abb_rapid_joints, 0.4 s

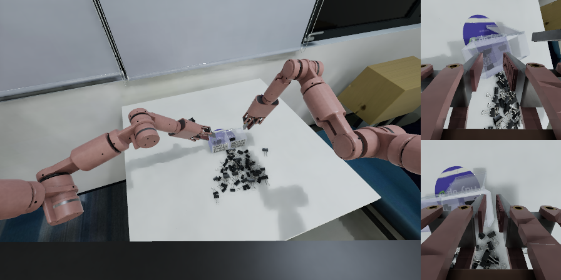R joints -35 91 99 -50 11 86 4, 641 -163 85, 25 21 -95, 14 -97 -18, 13. L joints -122 -97 135 -85 -15 58 -69, 577 5 90, 41 -59 -69, -9 -79 61, 27. Torso joints 67. Base. Camera 59 0 658, 66 0 -75, 0 -100 -1
T_ROB_R: MoveAbsJ [-34.8,91.2,99.0,-49.7,10.5,86.5,3.9], vmax, fine, tool0;
T_ROB_R: g_MoveTo 13.4;
T_ROB_L: MoveAbsJ [-121.6,-97.0,134.6,-85.1,-15.0,58.3,-68.8], vmax, fine, tool0;
T_ROB_L: g_MoveTo 27.4;
Set_torso [66.7];
Set_base [0.0,0.0,0.0];

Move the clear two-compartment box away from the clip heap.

T_ROB_R: MoveAbsJ [-45.1,88.3,111.1,-57.7,20.9,85.5,11.1], vmax, fine, tool0;
T_ROB_R: g_MoveTo 6.9;
T_ROB_L: MoveAbsJ [-127.5,-87.6,141.1,-81.4,-32.0,49.0,-38.6], vmax, fine, tool0;
T_ROB_L: g_MoveTo 52.6;
